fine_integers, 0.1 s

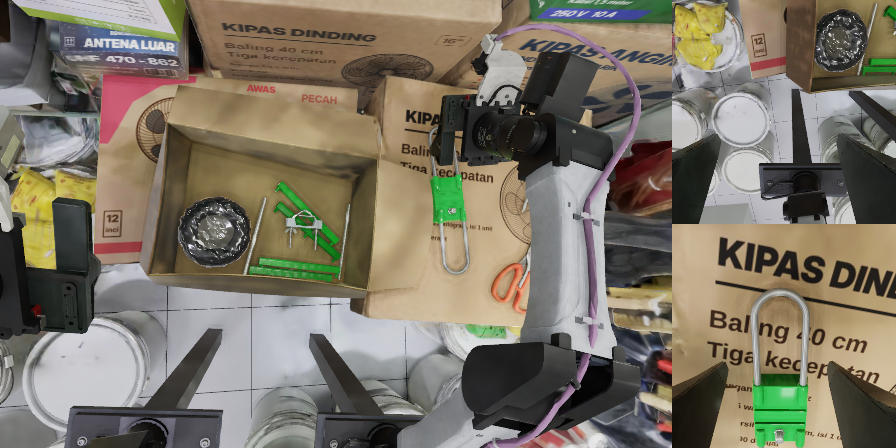R 504 -252 89, 42 13 -90, 20 -98 -4, 75. L 274 232 313, 47 1 -88, -2 -100 -3, 87. Camera 292 37 701, 10 -16 -98, 9 -98 17
50388,-25167,8944,-29664,-2903,-6674,7541,27405,23171,31341,-30276,449,-7605,8697

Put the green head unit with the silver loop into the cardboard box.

50328,-25255,8482,-29696,-2858,-6637,7593,27404,23177,31348,-30275,450,-7611,8700
